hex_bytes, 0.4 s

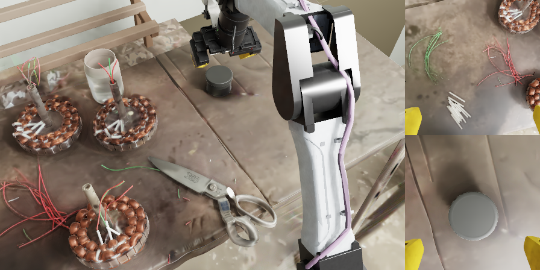R 47 596 687, -10 94 33, 95 0 30, 85. L -405 395 285, -14 88 45, 95 -1 31, 94. Camera 702, 0 78 62, 100 -1 0

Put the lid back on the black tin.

7F87FF81F8097F37F1169800800800800800800000
